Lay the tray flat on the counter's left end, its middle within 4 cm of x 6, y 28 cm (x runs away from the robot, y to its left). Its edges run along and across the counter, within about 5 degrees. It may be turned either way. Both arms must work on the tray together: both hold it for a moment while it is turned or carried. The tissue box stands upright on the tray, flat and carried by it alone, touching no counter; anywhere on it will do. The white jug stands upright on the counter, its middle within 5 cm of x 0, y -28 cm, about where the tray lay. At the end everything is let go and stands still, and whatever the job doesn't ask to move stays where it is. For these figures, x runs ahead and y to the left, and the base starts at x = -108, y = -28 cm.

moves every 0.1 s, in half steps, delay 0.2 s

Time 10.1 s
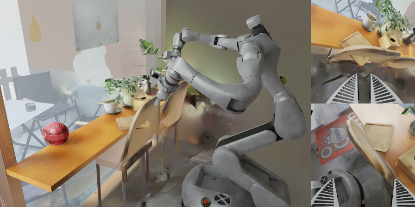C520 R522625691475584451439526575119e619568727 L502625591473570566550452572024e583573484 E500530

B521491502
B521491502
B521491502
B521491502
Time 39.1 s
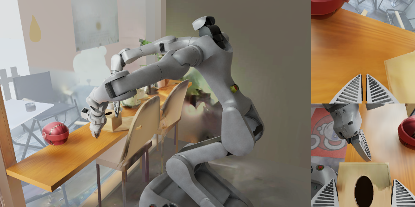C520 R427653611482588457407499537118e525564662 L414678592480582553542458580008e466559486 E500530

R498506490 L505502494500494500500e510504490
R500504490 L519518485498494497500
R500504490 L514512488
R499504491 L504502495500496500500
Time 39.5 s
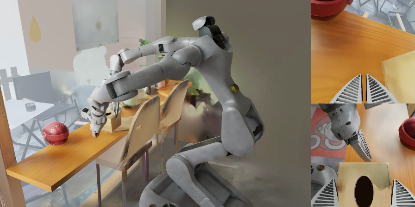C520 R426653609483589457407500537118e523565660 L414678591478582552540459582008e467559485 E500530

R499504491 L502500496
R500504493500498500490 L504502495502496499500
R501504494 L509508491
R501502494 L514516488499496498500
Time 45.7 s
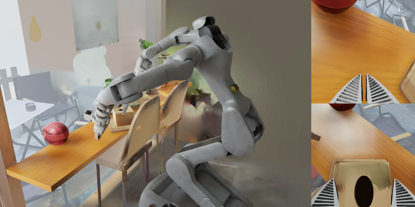C520 R443659644456588486468499595118e549553689 L417679588474582551534459584008e472560481 E500530

R498504497498500501514
R498504497
hold
hold
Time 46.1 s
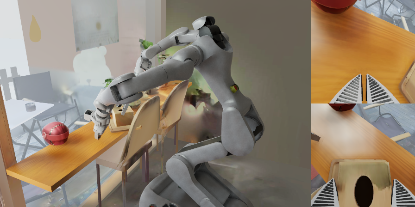C520 R443659644455588486468499595118e549553688 L417679588474582551534459584008e472560481 E500530

hold
hold
R501490502
R501478502
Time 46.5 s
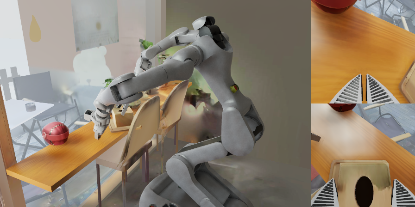C520 R442659643455588485468499595119e549553688 L417679588474582551534459584008e472560481 E500530

R506458505500502500495
R513446508500502497495
R516456516499504496477
R518472519498506494480
R523482518497506495492
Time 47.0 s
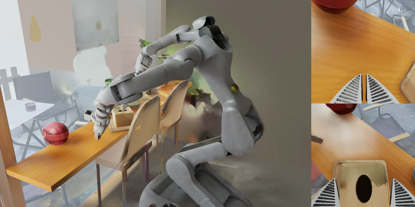C520 R444653644456588485469501595108e551549689 L417679588474582551534459584008e472560481 E500530

R521482520498506497500
R521484517498504494500
R523490518498504494472
R525494522498506494472
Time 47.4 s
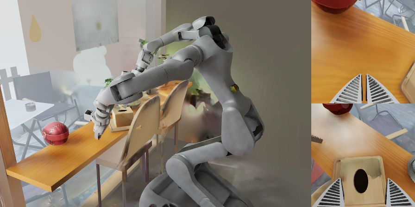C520 R448650648458589485473504596093e554547691 L417679588474582551534459584008e472560481 E500530

R528498522497508492487
R529500521497506492500
R526500523498506494500
R528498522497506495500
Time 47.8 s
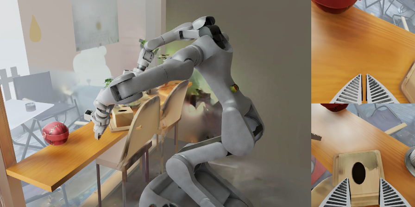C520 R452649650461591485477506597063e556546692 L417679588474582551534459585008e472560481 E500530

R521498517498506497500
R522500514498506494473
R524502517497506492474
R526502523498506494488
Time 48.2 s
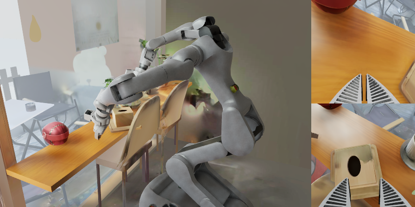C520 R456649655463592484482509598057e560546693 L417679588474582551534459585008e472560481 E500530

R528500522498506494500
R528500519497506492500
R528502519497506492500
R524508517495506493483
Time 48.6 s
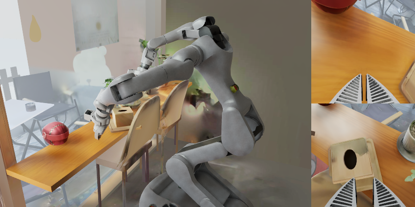C520 R461650658466593484486512598036e562546694 L417679588474582551534459585008e472560481 E500530

R522514514497506495483
R522520514498506494492
R524522513497506492500
R522522514497506492500
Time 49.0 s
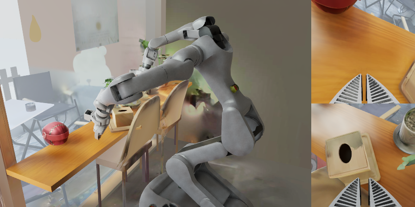C520 R465652662468593483490514599018e564546695 L417679588474582551534459585008e472560481 E500530

R516514509497504495500
R512518504497504495491
R512526504498504497491
R514532502498504494495
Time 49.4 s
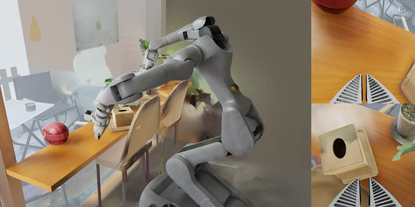C520 R467655664471594483495516599017e565547695 L417679588474582551534459585008e472560481 E500530

R510530503
R508530504498504497500
R507528503
R504522502498502497500
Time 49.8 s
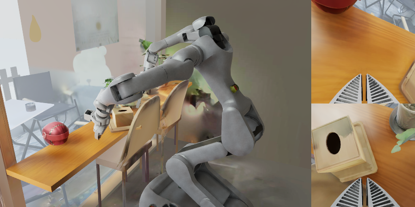C520 R469660665473595482497518598009e564550695 L417679588474582551534459585008e472560481 E500530

R504518502
R504520502499502498500
R508520501
R504518502499502498500
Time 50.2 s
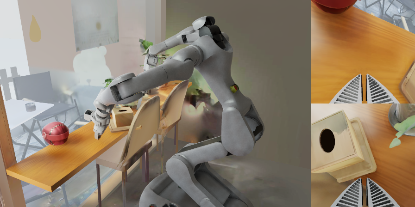C520 R470665665474595482499519598009e564552695 L417679588474582551534459585008e472560481 E500530

R504516502
R503514500500502497500
R503512500
R501510502499502498500
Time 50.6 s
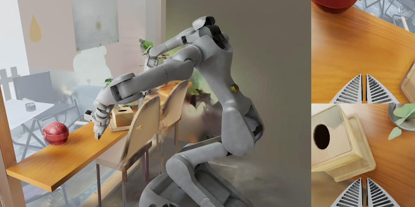C520 R471668666475595482501519598009e564554695 L417679588474582551534459585008e472560481 E500530

R501510502
R502510499
R502508499
R500508500499502498500
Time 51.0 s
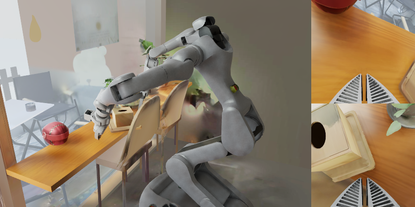C520 R471670666475595481502520598009e563555695 L417679588474582551534459585008e472560481 E500530

R500506500
R502506499499500498491
R503506498499500498491
R503506498
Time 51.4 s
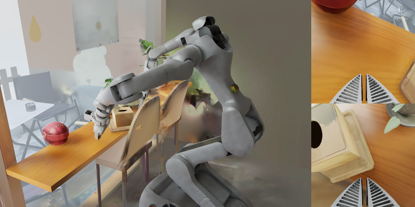C520 R471671667475595481503520598004e563555694 L417679588474582551534459585008e472560481 E500530

R504506499
R503506500
R501506502
R500506500
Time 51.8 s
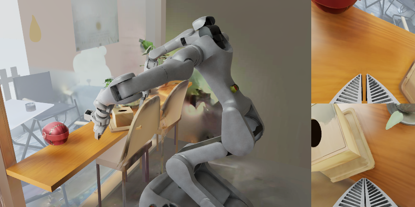C520 R472672666476595481503520598000e563556694 L417679588474582551534459585008e472560481 E500530

R500506500
R502506499499502498500
R502506499
R502504499
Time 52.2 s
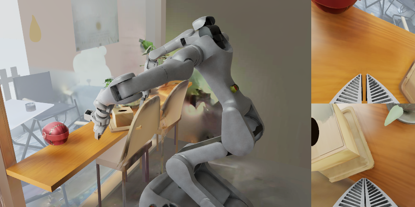C520 R472673667476595481503520598000e563556694 L417679588474582551534459585008e472560481 E500530

hold
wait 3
L499500506502502499500e498506501
L501498519502508499500e493516505
L503496539502514499500e488530514
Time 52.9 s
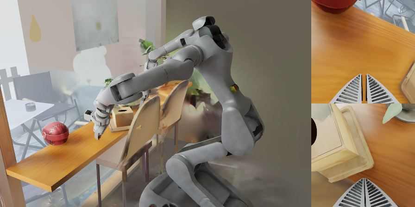C520 R472674667476595481504521598000e562557694 L417679588474582551534458584008e471561482 E500530

L505494560502522499500e478542525
L506488579500530500500e467548540
L511480592498536501500e459544556
L517474598497540502500e452536570
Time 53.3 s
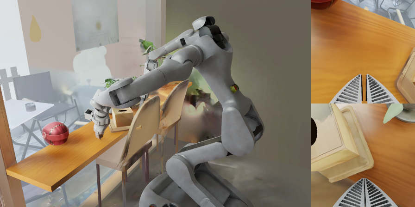C520 R472674667476595481504521598000e562557694 L419680594482583553542458580007e469566484 E500530

L500500500500500500500 B500500500
L500500500500500500500
L503524473493502500500
L508512501497506500500
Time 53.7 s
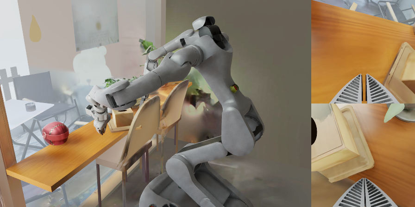C520 R472674667477595481504521598000e562557694 L420678601486583554549459576007e465569489 E500530

hold
hold
hold
L500500500498502501493
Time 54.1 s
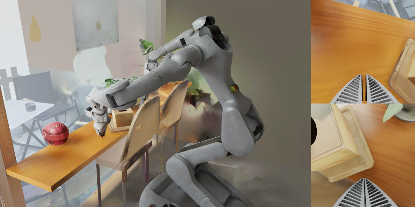C520 R472674667477595481504521598000e563557694 L420680599487584552550460577007e466569489 E500530

L501498502497502500493
R500502500 L501496502
L501494502
L502494503
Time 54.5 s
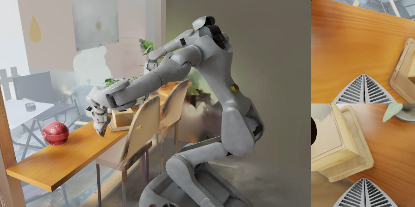C520 R472674667477595481504521598000e563557694 L420680599487585552551461576000e465569489 E500530

R500504500 L502494503e505512497
L502494503e505514497
L510506498499502498500
L507506500
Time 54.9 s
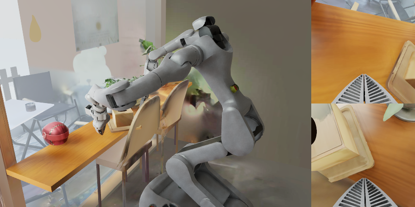C520 R472674667477595481504521598000e563557694 L419678600487584552551461576000e466570489 E500530

R498502501 L501500504500502500500
R497504500 L501498504
L501496504500504500500
L499496506e502518503
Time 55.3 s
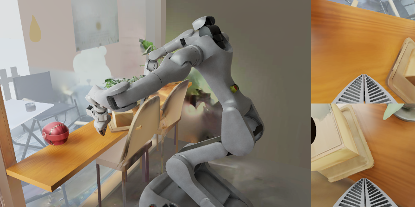C520 R472674667477595481504521598000e562557694 L421679600488585552552461576000e466572489 E500530

L499496506498504501500e504522502
R500502500 L508506501
L508506501
R500504500 L500500503500502500500
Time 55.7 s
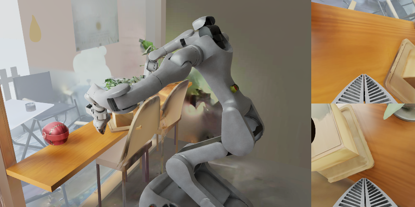C520 R472675667477595481504521598000e562557694 L421678602489585552554461575000e466574490 E500530

L501498504
L499498506498504501500
R499502498 L499498506
R499504498 L499498506
